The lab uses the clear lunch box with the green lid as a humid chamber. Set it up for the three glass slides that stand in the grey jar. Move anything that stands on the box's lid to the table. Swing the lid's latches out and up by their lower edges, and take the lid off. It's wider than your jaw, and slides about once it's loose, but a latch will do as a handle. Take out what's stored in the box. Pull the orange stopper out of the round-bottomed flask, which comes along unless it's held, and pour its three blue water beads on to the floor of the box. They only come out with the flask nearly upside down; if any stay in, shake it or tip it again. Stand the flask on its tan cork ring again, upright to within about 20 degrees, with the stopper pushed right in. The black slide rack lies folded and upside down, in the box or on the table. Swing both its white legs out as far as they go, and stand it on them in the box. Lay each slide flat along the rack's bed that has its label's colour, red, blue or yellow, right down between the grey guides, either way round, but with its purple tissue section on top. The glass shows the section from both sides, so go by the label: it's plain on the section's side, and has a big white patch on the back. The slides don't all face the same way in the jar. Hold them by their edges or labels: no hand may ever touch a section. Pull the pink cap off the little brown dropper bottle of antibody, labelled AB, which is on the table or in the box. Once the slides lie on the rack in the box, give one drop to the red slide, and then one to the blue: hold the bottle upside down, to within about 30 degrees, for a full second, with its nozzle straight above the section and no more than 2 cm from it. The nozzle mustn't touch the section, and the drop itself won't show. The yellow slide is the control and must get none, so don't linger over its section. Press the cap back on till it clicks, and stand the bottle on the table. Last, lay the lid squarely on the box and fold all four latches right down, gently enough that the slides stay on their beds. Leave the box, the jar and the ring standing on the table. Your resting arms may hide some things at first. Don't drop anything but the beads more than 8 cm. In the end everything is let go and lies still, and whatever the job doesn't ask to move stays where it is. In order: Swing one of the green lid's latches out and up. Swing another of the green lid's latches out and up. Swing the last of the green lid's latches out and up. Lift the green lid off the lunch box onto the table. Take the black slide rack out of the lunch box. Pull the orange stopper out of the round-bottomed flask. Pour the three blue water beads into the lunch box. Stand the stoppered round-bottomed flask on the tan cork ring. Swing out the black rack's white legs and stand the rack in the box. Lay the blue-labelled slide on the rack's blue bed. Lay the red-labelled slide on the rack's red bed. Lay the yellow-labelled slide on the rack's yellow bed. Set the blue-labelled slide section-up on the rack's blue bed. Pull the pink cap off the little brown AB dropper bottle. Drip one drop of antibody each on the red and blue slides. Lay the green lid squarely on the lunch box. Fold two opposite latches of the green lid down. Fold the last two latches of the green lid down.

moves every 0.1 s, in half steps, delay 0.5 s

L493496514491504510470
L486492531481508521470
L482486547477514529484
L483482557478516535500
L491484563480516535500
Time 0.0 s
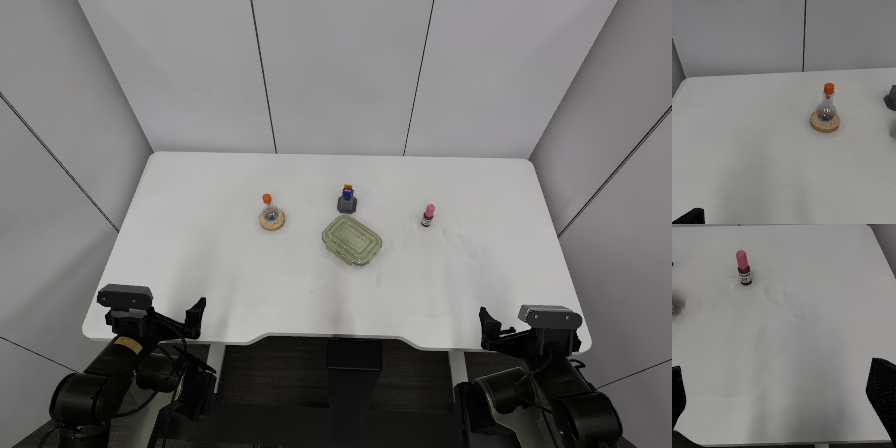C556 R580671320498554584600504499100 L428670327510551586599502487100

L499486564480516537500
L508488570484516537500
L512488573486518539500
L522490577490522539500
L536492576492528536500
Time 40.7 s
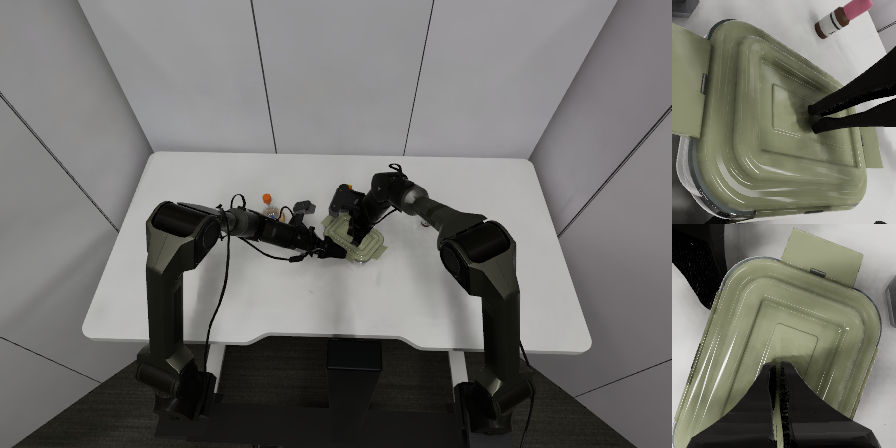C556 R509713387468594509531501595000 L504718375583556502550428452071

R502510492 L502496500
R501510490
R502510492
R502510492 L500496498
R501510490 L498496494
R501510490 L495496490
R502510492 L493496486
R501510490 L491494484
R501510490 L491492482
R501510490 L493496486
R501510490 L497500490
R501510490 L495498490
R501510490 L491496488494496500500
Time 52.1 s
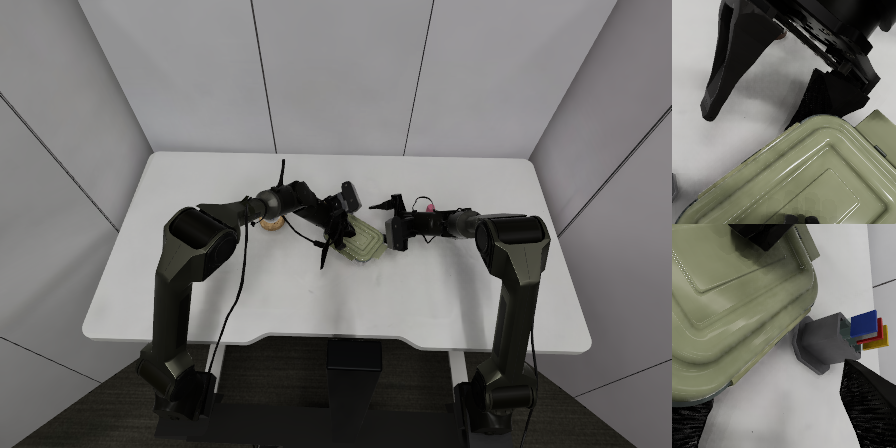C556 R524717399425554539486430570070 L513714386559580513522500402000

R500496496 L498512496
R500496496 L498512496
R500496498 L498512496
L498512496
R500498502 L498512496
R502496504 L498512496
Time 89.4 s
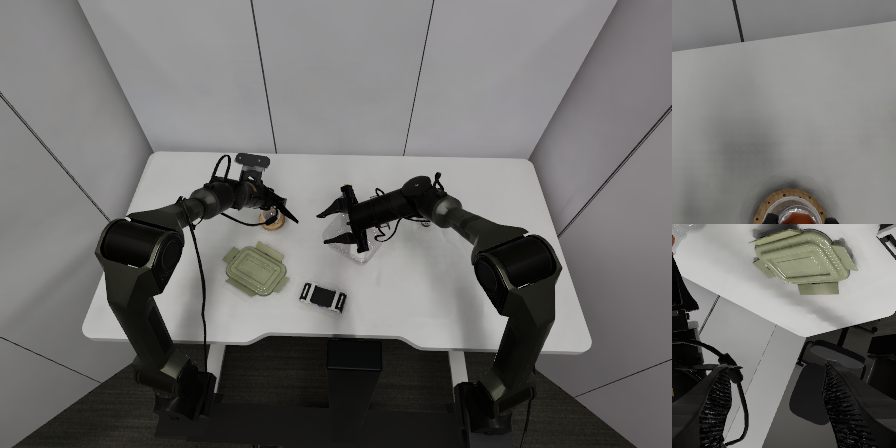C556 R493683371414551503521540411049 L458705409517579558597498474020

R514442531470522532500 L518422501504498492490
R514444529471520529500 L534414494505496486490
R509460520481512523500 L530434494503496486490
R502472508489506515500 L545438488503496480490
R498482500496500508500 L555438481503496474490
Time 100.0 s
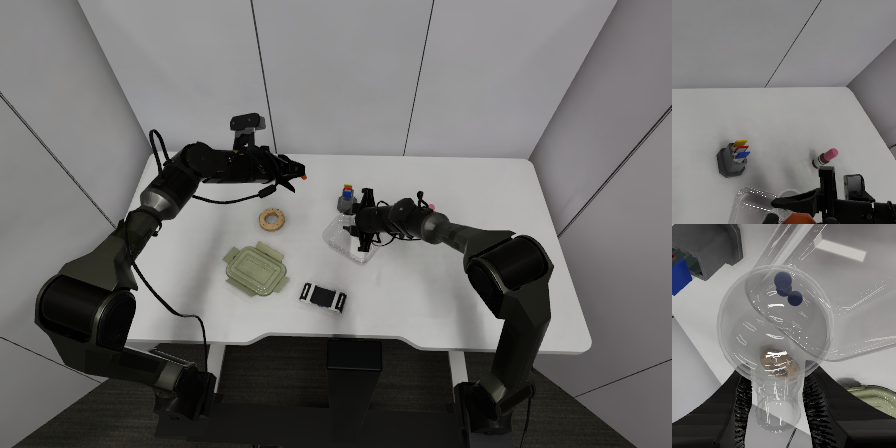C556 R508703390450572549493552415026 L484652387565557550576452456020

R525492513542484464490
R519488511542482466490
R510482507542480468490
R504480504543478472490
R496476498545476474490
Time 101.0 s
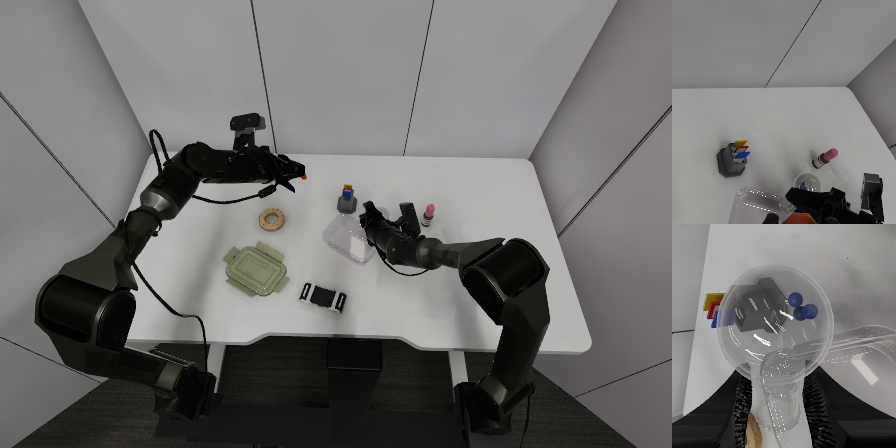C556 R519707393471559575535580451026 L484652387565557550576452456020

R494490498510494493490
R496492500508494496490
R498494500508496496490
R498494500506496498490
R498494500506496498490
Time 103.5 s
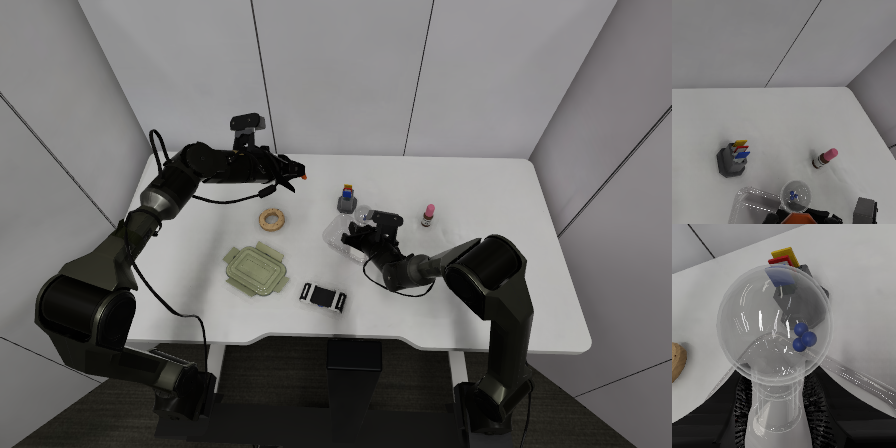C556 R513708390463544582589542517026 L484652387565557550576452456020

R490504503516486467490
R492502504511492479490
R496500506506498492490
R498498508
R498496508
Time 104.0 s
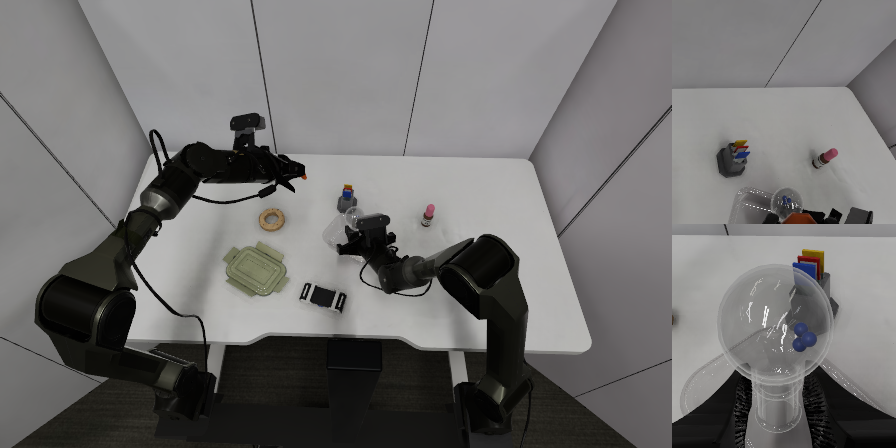C556 R510709390463544582593514534026 L484652387565557550576452456020

R498496506
R498496508
R500498506
hold
hold
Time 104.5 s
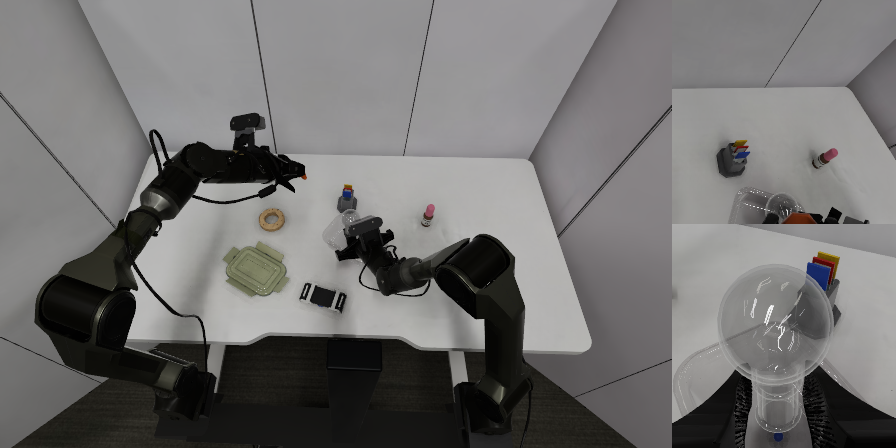C556 R510710389463544582591500541026 L484652387565557550576452456020

hold
R502496502495506512490
R504494502489512525490
R506490502484516535490
R510488501482518539490
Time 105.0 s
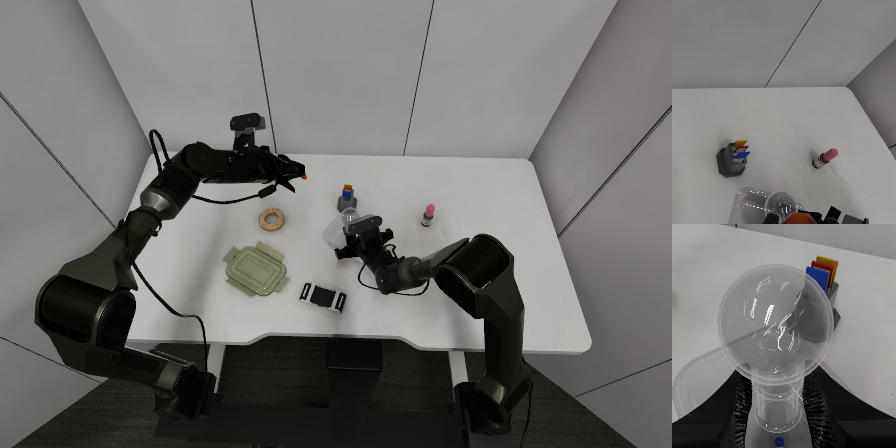C556 R509710390463544582592501540026 L484652387565557550576452456020

R512486501482520541490
R512488501482520541490
R512490499480518541490
R514492499480518539490
R514492497480518539490
R514494497480518539490
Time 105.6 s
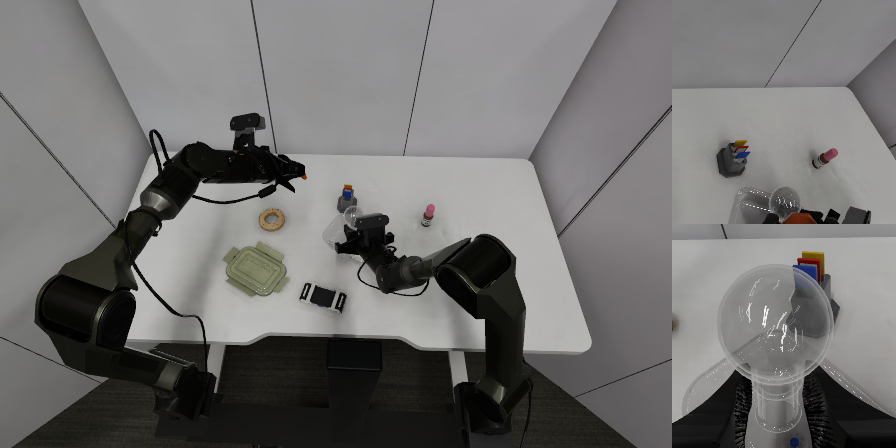C556 R510709391464543583593522530026 L484652387565557550576452456020

R514492495480518539490
R514494493478518537490
R514492493478516537490
R514490491478516537490
R514490491480518539490
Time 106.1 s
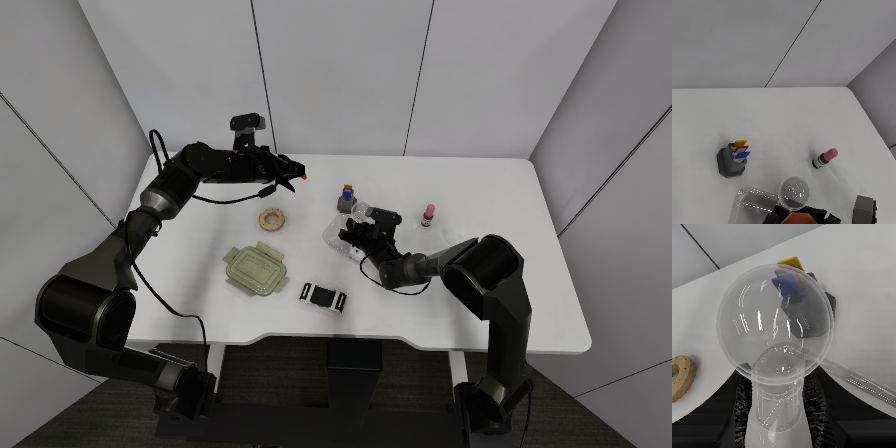C556 R512706392464542583585552511026 L484652387565557550576452456020

R512490491480518537490
R510498491489508517490
R508506494498498494490
R504514494507488476490
R502518494510482463490
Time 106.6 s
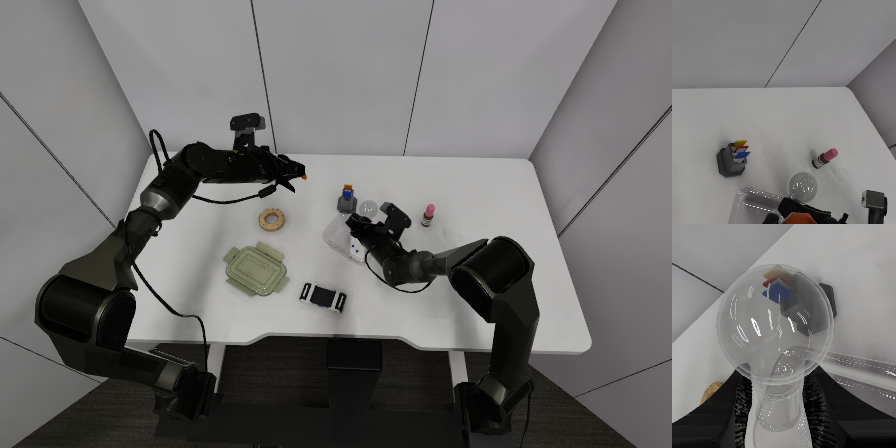C556 R513703392464542583567574492026 L484652387565557550576452456020

R500522496514480459490
R498524496516480457490
R496522494516478457490
R494518494518478457490
R492516494518478457490
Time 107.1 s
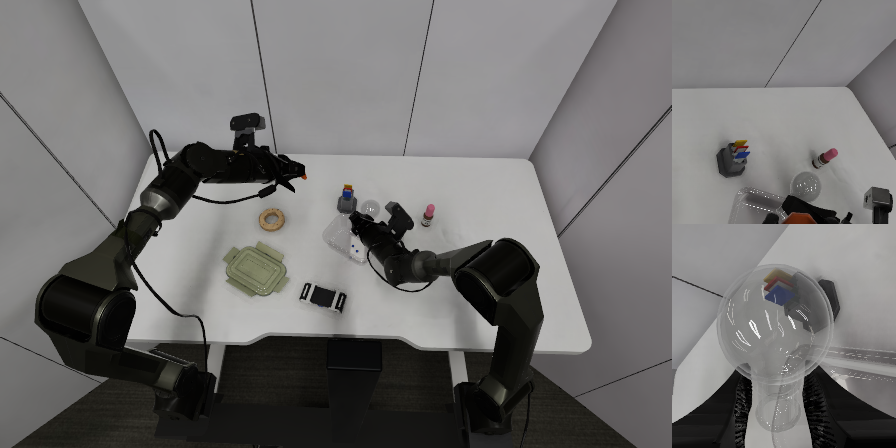C556 R514702392464542583562578488026 L484652387565557550576452456020

R490514495518478457490
R492514494516478457490
R492512496516478459490
R490510497518480459490
R490508497518480459490
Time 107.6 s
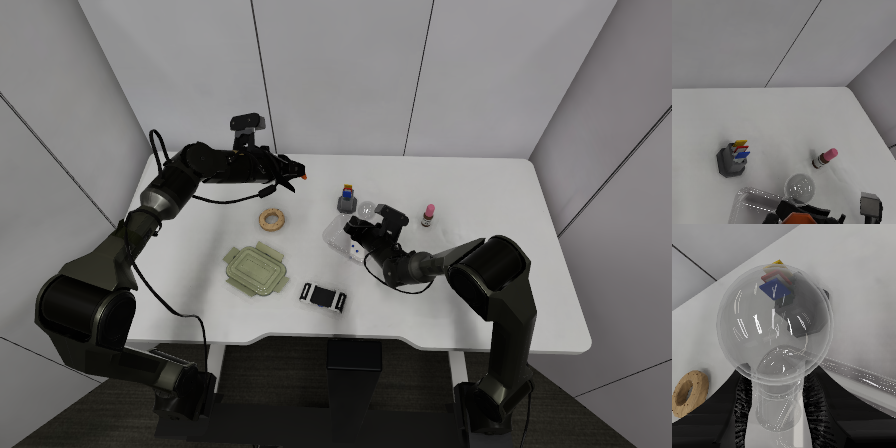C556 R513706392464543583581559504026 L484652387565557550576452456020

R490506497518478459490
R490506497518480459490
R490506497518480461490
R490506497516480463490
R494504498511488475490
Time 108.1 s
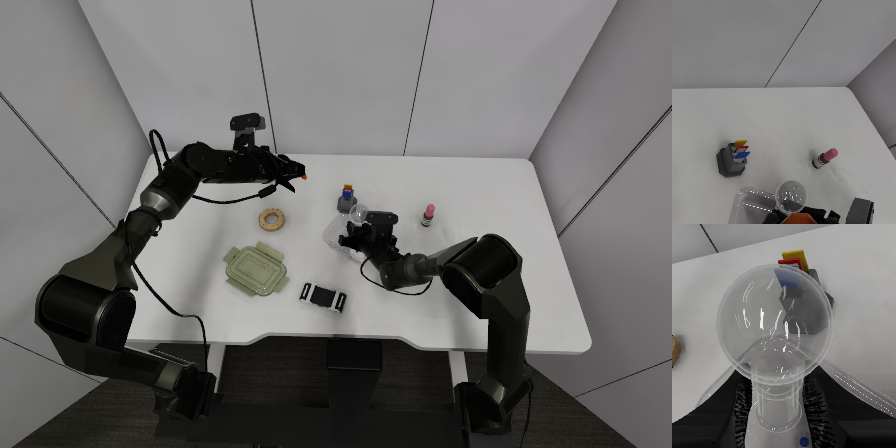C556 R512708391464544582591534523026 L484652387565557550576452456020

R496500498505492486490
R498500498504496494490
hold
hold
hold
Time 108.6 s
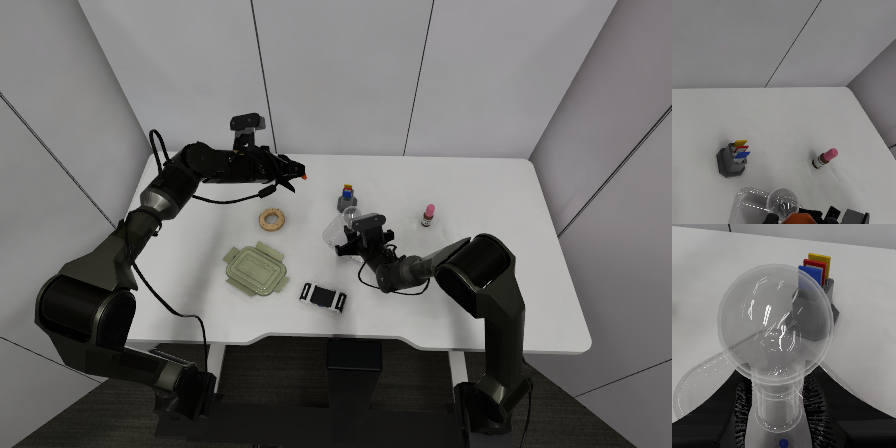C556 R510710391464544582593507537026 L484652387565557550576452456020

hold
hold
hold
hold
R502500498493506512490 L500500498492488500490
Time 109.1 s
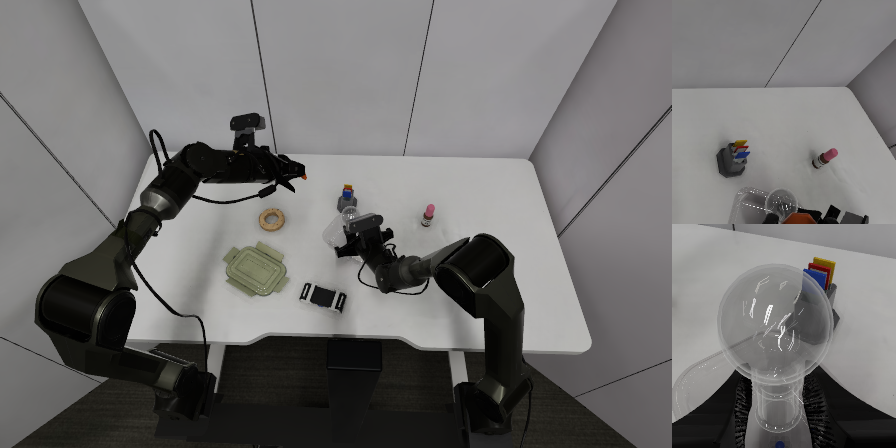C556 R509709391464543582592503539026 L484652387565557550576452456020

R506498500487512525490 L500502498482476501490
R508496500482518535490 L498504500478464501490
R510494499480520541490 L496502504480460501490
R512492499480520541490 L500506506488470501490
R514492501480522543490 L506510506496482500490
R516490501478522543490 L506508506502492500490
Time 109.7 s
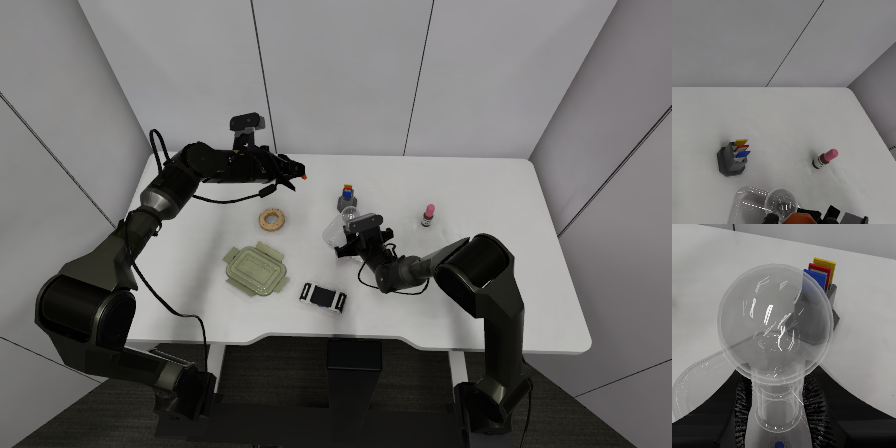C556 R509709391464543582592505538026 L484653387564558550577450460020

R514488499478520543490 L504508504
R516488499478520541490 L500510504
R514488499480520541490 L500508502
R514488499480522541490 L500508502
R514486499480522541490 L500508502
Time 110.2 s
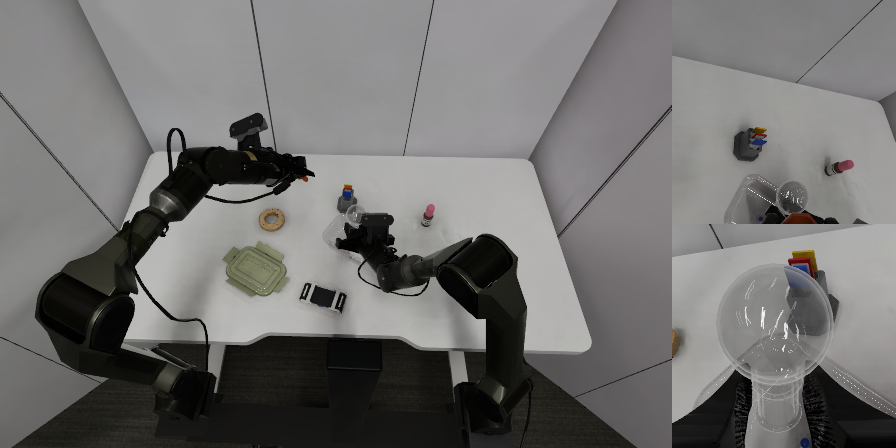C556 R510708391464543583591533523026 L484654387553565554583447481020

R514484497480520541490 L500506500
R516484499478522543490 L500504500
R516486499478522543490
R514486497478522541490
R518494503474524535490
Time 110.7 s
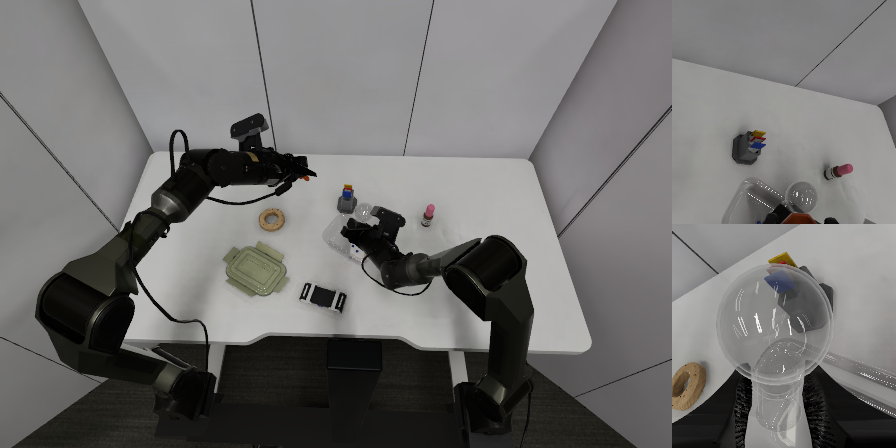C556 R512706391464543583580560504026 L484654388553564555583447481020

R522502509470526532490
R525510513465528528490
R523510517463528526490
R515508513461526526490
R510506509461524526490
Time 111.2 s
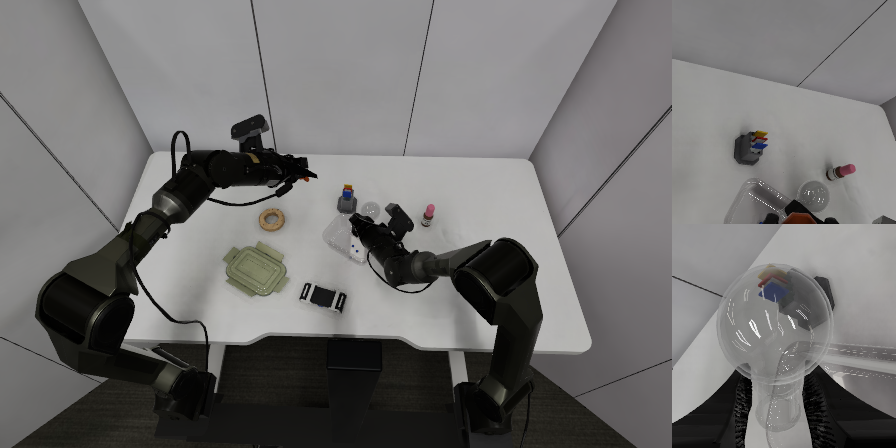C556 R514703391464543583558580484026 L484655388553564556583448481020

R500502504461522530490
R494498502462518532490
R486492499464516532490
R482490495464514534490
R474484491464512538490
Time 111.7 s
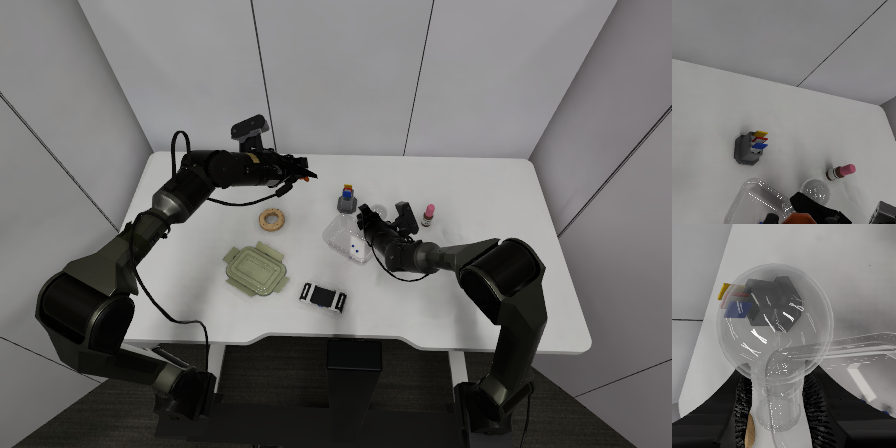C556 R518706393470557577539581456026 L484655388553564556583448481020

R467480490464510538490
R461476488464506540490
R459472486464506540490
R457468484466502540490
R455466484466502542490
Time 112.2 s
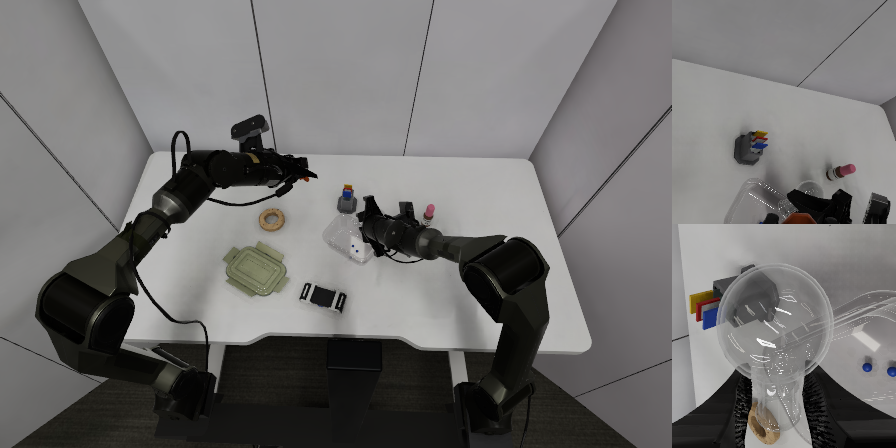C556 R516707393467569565515572432026 L484655388553564556583448481020

R453460484466500544490
R449458485468498544490
R449454483468496544490
R449450481468494546490
R451442482470492548490
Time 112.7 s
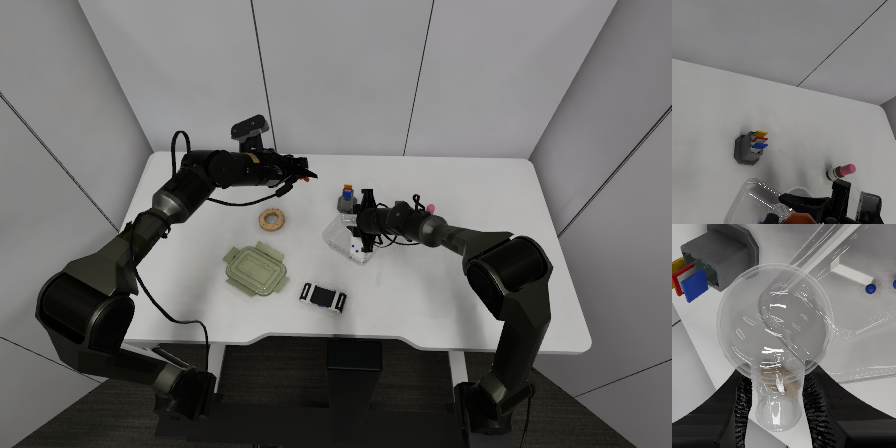C556 R508703391452571551495556417026 L484655388553564556583448481020

R451434484472492547490
R455426486474490549490
R457420486476488549490
R471440489482492537490
R477442489486492533490
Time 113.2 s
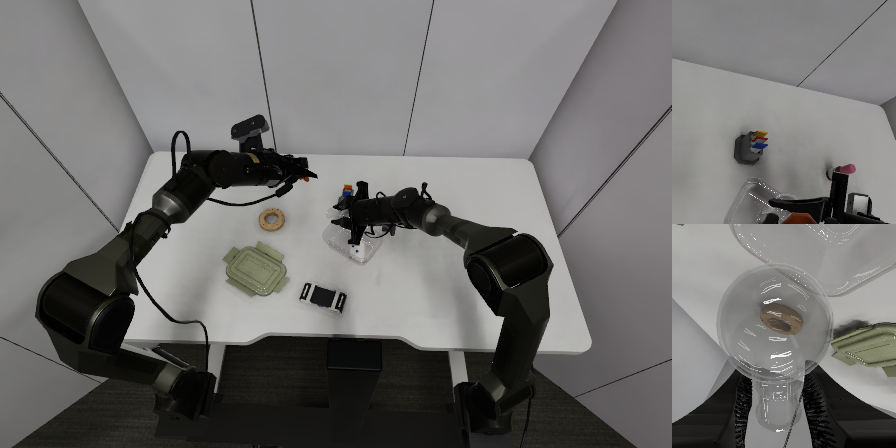C556 R499695389433564538482536408026 L484655388553564556583448481020

R482442491488492531490
R482440491488492531490
R486448493489492527490
R490454493491492522490
R492458494491492520490
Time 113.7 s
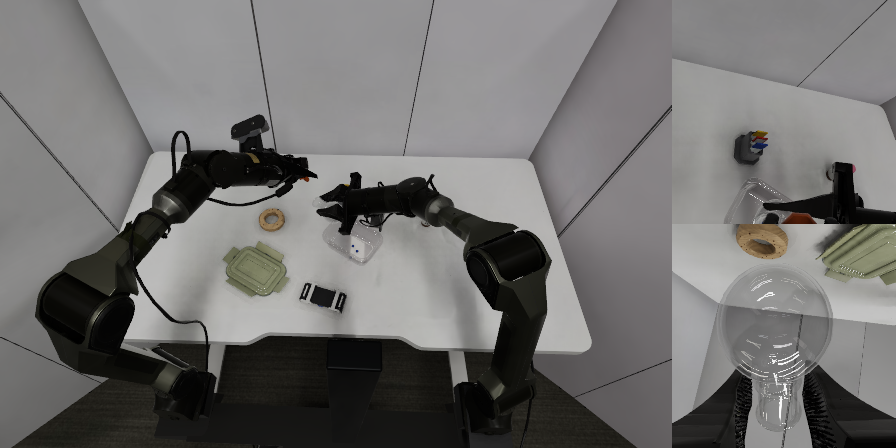C556 R491684387417548527479517404026 L484655388553564556583448481020

R494462494493494520490
R496464494493494518490
R496464494493494518490
R496464494495494516490
R496464494495494516490
